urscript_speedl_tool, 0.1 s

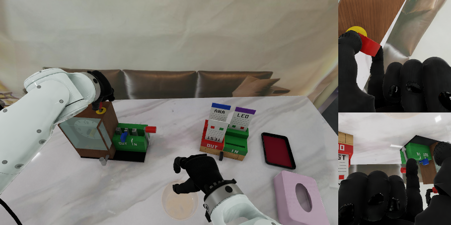R 22 457 199, -70 71 6, -9 0 -100, 31, tips -8 -137 186, 1 -176 180, -8 -135 90, 7 -131 85, 13 -128 73. L -250 374 427, -35 94 5, 8 -2 100, 23, tips -23 141 181, -21 170 171, -19 137 89, -7 134 77, 6 123 69. Camera 617, -1 70 71, 100 1 0

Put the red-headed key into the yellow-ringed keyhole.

speedl(in_tool([0.000, 0.000, 0.000, 0.00, 0.00, 0.00]), a=5) # right
rq_move(161) # right
set_thumb([0.000, 0.000, 0.000]) # right
set_index([0.000, 0.000, 0.000]) # right
set_middle([0.000, 0.000, 0.000]) # right
set_ring([0.000, 0.000, 0.000]) # right
set_little([0.000, 0.000, 0.000]) # right
speedl(in_tool([0.000, 0.000, 0.000, 0.00, 0.00, 0.00]), a=5) # left
rq_move(212) # left
set_thumb([0.000, 0.000, 0.000]) # left
set_index([0.000, 0.000, 0.000]) # left
set_middle([0.000, 0.000, 0.000]) # left
set_ring([0.000, 0.000, 0.000]) # left
set_little([0.000, 0.000, 0.000]) # left
